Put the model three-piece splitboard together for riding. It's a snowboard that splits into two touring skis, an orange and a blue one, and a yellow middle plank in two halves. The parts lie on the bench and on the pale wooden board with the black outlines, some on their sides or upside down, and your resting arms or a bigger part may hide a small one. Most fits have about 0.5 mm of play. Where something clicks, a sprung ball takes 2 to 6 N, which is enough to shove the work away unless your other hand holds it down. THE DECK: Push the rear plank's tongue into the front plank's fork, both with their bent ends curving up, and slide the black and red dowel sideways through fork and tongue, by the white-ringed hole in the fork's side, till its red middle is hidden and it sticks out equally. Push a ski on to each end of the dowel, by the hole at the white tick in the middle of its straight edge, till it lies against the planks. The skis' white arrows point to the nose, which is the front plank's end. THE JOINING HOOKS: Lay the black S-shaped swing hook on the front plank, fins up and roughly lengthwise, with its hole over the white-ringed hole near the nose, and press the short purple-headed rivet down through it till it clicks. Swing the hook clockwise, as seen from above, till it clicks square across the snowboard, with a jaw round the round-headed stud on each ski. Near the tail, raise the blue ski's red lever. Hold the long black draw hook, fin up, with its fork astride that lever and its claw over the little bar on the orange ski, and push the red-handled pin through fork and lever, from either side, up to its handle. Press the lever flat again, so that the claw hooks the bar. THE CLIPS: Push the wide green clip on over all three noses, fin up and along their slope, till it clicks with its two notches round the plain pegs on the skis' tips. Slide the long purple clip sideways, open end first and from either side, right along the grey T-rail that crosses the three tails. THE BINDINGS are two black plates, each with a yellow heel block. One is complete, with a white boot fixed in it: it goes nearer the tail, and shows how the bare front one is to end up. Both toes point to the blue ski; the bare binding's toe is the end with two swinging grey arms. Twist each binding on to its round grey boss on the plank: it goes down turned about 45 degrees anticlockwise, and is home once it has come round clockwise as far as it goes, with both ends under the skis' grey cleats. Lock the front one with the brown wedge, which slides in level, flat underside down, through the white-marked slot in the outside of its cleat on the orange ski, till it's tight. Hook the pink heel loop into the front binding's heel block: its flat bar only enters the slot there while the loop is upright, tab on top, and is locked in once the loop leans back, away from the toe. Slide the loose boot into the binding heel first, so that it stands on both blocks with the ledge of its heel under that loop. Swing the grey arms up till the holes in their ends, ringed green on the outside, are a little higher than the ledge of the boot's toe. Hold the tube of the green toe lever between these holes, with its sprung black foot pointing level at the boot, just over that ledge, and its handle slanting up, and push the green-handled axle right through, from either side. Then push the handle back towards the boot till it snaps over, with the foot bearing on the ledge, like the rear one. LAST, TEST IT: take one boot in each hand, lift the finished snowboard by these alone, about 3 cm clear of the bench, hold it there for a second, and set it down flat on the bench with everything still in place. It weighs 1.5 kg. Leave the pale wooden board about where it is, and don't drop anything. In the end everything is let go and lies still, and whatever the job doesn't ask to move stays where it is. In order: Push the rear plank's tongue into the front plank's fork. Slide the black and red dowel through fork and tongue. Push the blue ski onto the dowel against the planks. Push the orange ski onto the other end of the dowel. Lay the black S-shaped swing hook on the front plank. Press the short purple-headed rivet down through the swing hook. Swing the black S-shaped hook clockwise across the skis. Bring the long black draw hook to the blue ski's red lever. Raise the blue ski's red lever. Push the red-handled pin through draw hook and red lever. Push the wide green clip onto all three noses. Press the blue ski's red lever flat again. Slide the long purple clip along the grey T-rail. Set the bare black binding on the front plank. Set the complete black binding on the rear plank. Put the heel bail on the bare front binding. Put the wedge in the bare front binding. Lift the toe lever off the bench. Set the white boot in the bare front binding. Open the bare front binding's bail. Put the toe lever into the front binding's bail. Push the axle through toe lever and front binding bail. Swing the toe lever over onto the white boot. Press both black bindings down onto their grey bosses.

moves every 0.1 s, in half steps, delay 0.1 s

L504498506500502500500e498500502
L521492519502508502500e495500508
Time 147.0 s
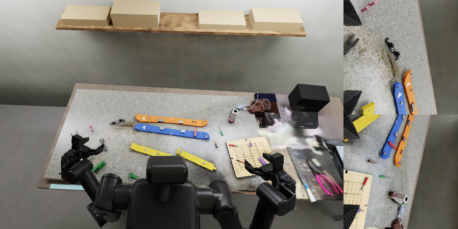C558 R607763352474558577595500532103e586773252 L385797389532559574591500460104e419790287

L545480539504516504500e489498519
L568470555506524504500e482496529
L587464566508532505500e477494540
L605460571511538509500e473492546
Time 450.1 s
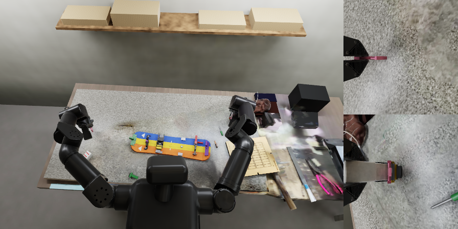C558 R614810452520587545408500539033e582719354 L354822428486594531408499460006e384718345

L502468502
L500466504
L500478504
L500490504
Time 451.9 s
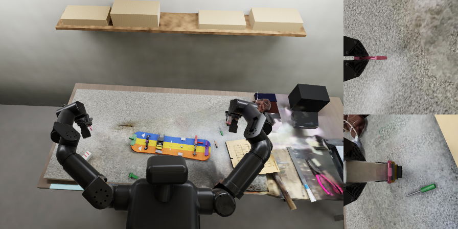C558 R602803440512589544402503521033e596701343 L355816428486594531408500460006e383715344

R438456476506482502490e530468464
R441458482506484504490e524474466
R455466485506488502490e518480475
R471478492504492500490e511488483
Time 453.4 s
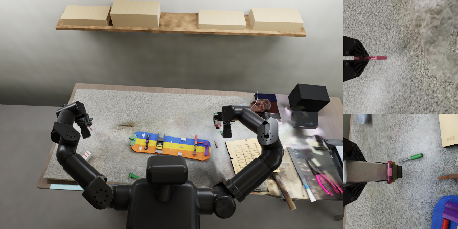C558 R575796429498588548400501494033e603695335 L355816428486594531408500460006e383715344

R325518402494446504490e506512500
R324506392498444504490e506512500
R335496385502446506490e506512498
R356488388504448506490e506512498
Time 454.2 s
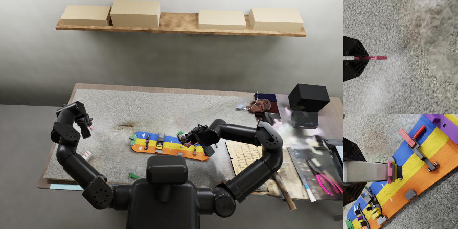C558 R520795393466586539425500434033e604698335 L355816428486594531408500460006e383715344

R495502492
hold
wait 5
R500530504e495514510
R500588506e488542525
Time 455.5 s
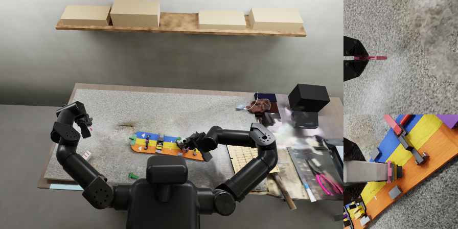C558 R519810391465586538426499432033e603706338 L355816428486594531408500460006e383715344

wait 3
R500500500
hold
hold
R500502500
hold
hold
R500504500
R500504500
R498504500
R500504500
R500506500
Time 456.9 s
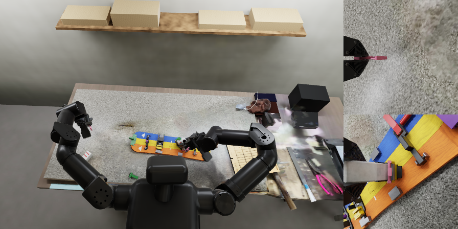C558 R519811392465586538427500432033e602706338 L355816428486594531408500460006e383715344

R500504500500510500490
R500504498500518500490
R498504496500518500490
R498504496498518500490
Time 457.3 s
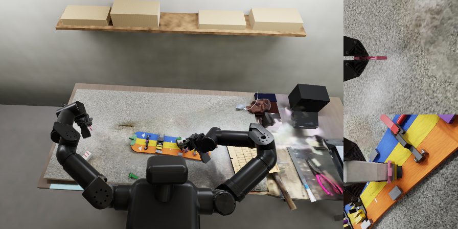C558 R519811392468586541421500438033e602708339 L355816428486594531408500460006e383715344

R500504496498518500490
R500504498500518500490
R498504498500518500490
R500504498500520500490
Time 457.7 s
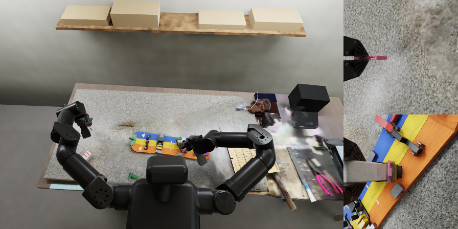C558 R518812392474586545413499451033e602710340 L355816428486594531408500460006e383715344

R500502498500520500490
R498504498500518500490
R498504498500510500490
hold
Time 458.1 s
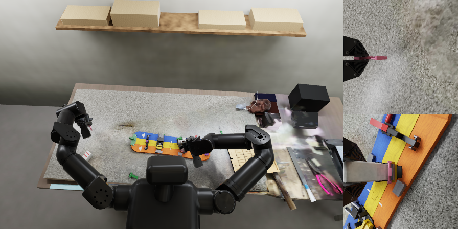C558 R518812392479586547408499461033e601712341 L355816428486594531408500460006e383715344

hold
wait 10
R500502496500510500490
R500502496500518500490
R500502496498520500490
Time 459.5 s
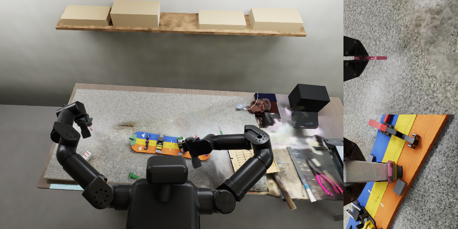C558 R518812392483585549405499468033e600713341 L355816428486594531408500460006e383715344

R500502496498522500490
R500502496500522498490
R498502496500522498490
R498502496498520500490
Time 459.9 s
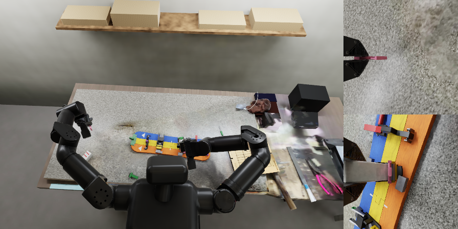C558 R518812392490585551402500482033e598716343 L355816428486594531408500460006e383715344

R500502498498520500490
R498502496500522500490
R498502496500522500490
R498502496500520500490
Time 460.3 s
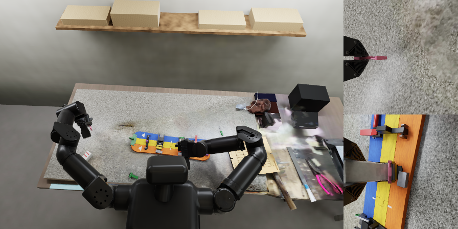C558 R518812392498585552400499498033e595719345 L355816428486594531408500460006e383715344

R498502496498520500490
R498502496498522500490
R498502498500522500490
R498502498500512500490
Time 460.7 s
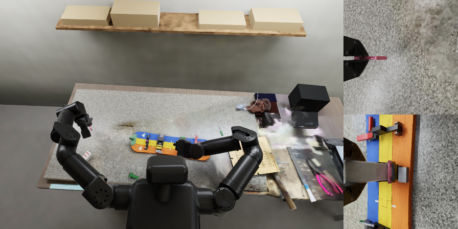C558 R518812392508585551401499516033e592723348 L355816428486594531408500460006e383715344

hold
hold
hold
R500502500498500500514
R500502500498500500514
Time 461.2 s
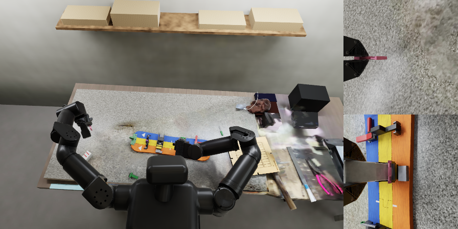C558 R518812391508585551401499517033e591724348 L355816428486594531408500460006e383715344

R502500500500500498512
R500500498500498498505
hold
hold
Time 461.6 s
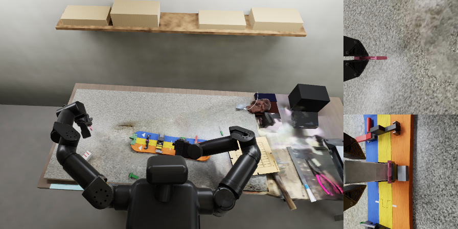C558 R518812391508586551401500517045e591723348 L355816428486594531408500460006e383715344

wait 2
R502488500
R502474502
R500466502
R500464502
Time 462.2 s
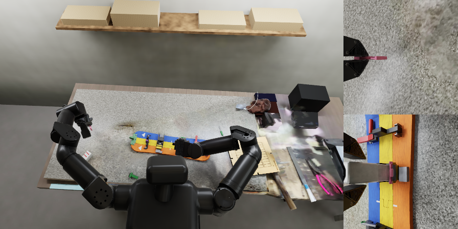C558 R518809391509586550401500517045e591722348 L355816428486594531408500460006e383715344

R500470502
R500470502
R500470502
R500466502
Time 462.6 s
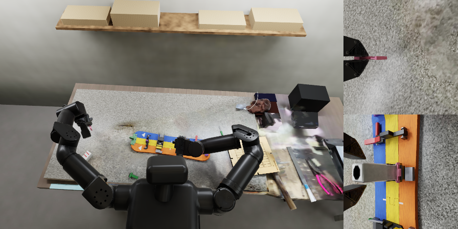C558 R518804391508586550401500517045e592719348 L355816428486594531408500460006e383715344

R500466502
R500470502
R500482502
R500492502
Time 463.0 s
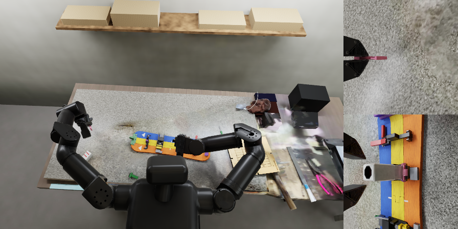C558 R518799391508586551401500517045e593717347 L355816428486594531408500460006e383715344

hold
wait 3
R504498504e504498498
R515500511502496498500e510490493
R530502524504490494500e515480489
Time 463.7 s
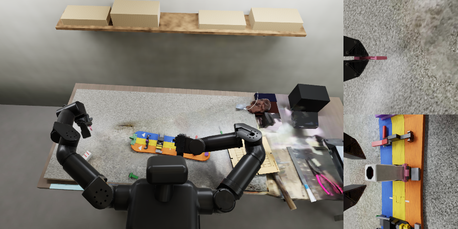C558 R518799392508586551401500516045e594716347 L355816428486594531408500460006e383715344

R549504537501486490500e523470482
R563504542499486488500e526464476
R577502539497486488500e532460470
R588504532493484490500e533458464
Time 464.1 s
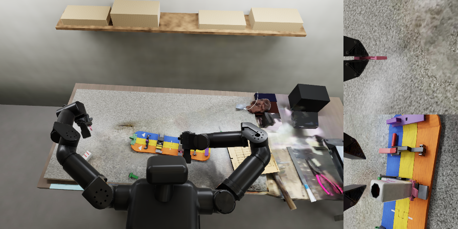C558 R527800397508586551400507504045e598710343 L355816428486594531408500460006e383715344

R596502523491486491500e535458459
R599500511487488493500e533464458
R594500497484490497500e531468458
R589498490484494499500e529472458
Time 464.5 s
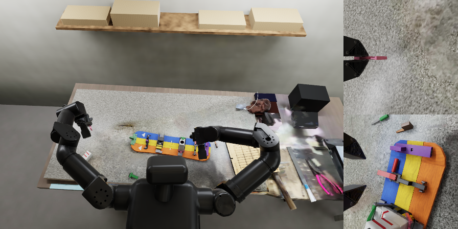C558 R547801399506590543401511490045e605702334 L355816428486594531408500460006e383715344

R577496482484496501500e523478462
R563496479486498501500e520484467
R547496483490498503500e514490475
R527496488494500502500e509494483
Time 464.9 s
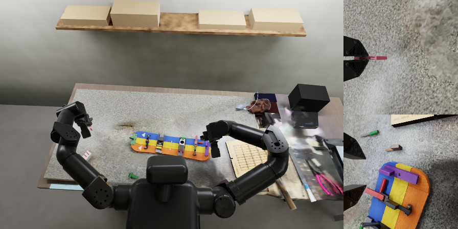C558 R558801395503594534401509486045e609699328 L355816428486594531408500460006e383715344

R514498497e504498494
hold
hold
hold
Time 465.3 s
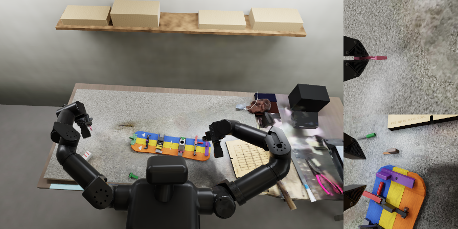C558 R560801394503595532401508486045e610698327 L355816428486594531408500460006e383715344

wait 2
R508510503496500500500e496502506
R527536512490498503500e491512519
R547568515482498503500e484526531
R567590507474500502500e479538542
R572594493470502502500e475544544
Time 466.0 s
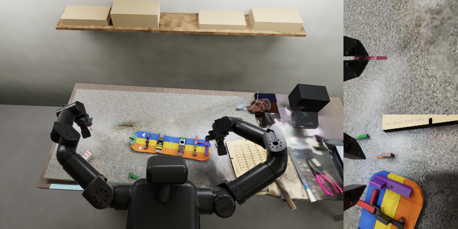C558 R567809396501597524401504484045e608701330 L355816428486594531408500460006e383715344

R565582483474504504500e478542536
R543554485482504501500e485530521
R517524491492502501500e493514511
R500506500
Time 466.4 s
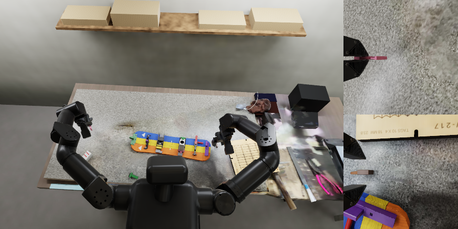C558 R578823394499600509401500486045e605708336 L355816428486594531408500460006e383715344

hold
hold
hold
hold
R498510502500500500483
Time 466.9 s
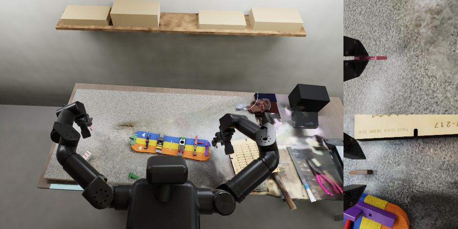C558 R578823394499600508401500486045e605708336 L355816428486594531408500460006e383715344

R498520504500500500483
R500518500500500500487
R500518498498500500492
R500522500500500500495
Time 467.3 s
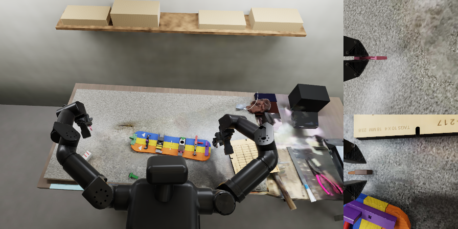C558 R578826395498600508401500486028e604709338 L355816428486594531408500460006e383715344

R500520498
R500520496
R498520498
R498520498
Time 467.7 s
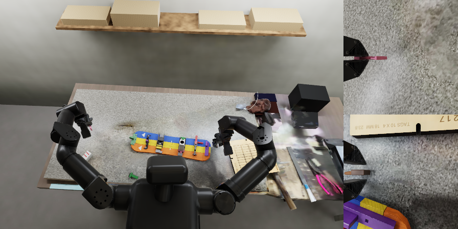C558 R578829395499600509401500486026e603711338 L355816428486594531408500460006e383715344

R500514498
R500510498
R500508500
R498506498498500500474
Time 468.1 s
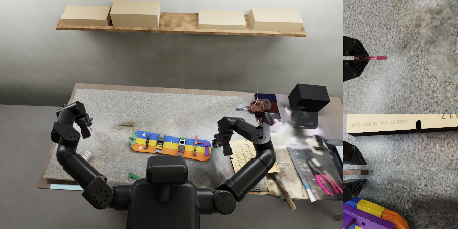C558 R578831395499600509401500486026e603712339 L355816428486594531408500460006e383715344

R500504498498500500474
R500504496498500500483
R500504496500500500491
R500504496500500500491
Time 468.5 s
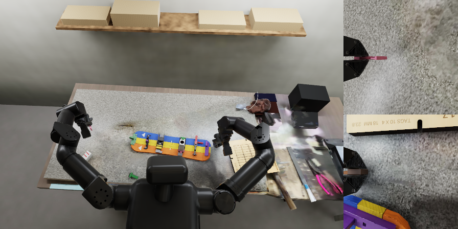C558 R578832396499600509401500486010e602712339 L355816428486594531408500460006e383715344

R500502496500500500491
R500490496
R500480494
R498482498
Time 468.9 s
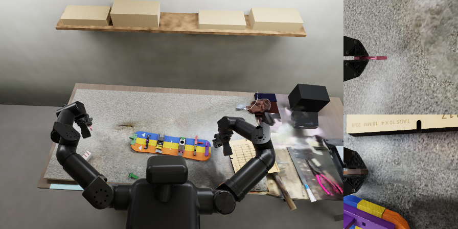C558 R578831395499600509401500486010e603712339 L355816428486594531408500460006e383715344

R498480498
R498474498
R498482500
R498492500
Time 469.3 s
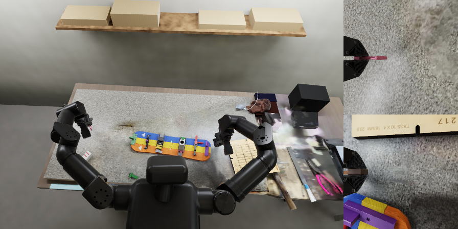C558 R578827395499600509401500486010e604710338 L355816428486594531408500460006e383715344

hold
hold
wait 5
R490490503e500496500
R463464509506500502491e504486494
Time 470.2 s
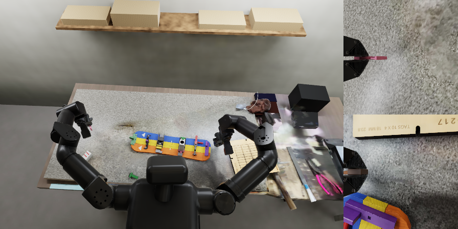C558 R578826395499600508401500486010e604709337 L355816428486594531408500460006e383715344

R431428513512500503491e511470483
R410396508516502505491e516460475
R404378499516500505491e520456467
R413374482516498501491e520458465
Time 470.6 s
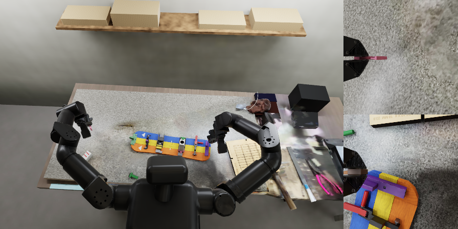C558 R564811395498599515401500488010e606704334 L355816428486594531408500460006e383715344

R428384469514498499491e518464465
R447406466510498499491e514472469
R470442478506498498491e509482481
R487476493e503492492
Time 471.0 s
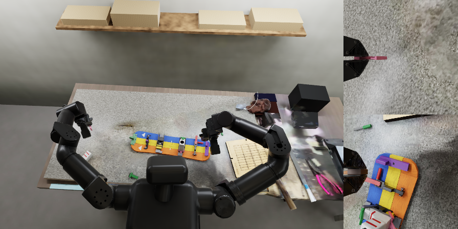C558 R551789388499597523401502487010e609697328 L355816428486594531408500460006e383715344

R496494500
R500500502
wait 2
R490500505e498504504
R459500511504504500491e486514525
